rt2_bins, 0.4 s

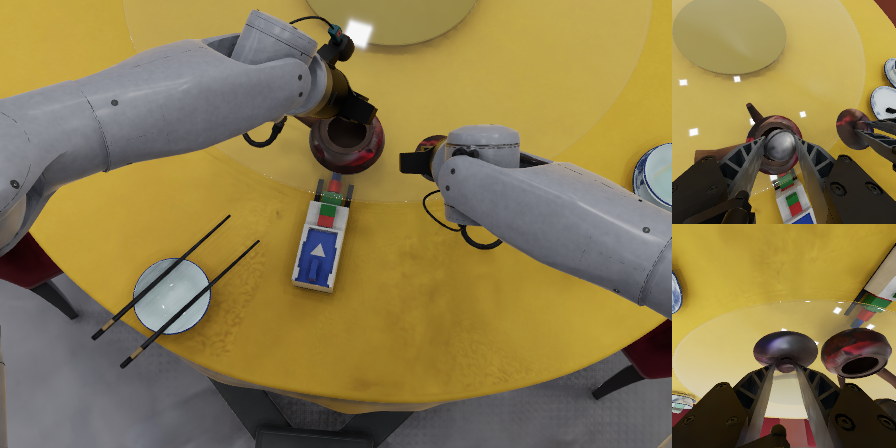R 512 -172 138, 50 5 -87, -11 99 0, 23. L 562 -29 168, 36 -32 -88, -48 -87 12, 34. Camera 130 -48 940, 31 3 -95, 8 -100 0

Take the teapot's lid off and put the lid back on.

0 128 128 128 128 128 128 220 128 128 113 128 127 127 186
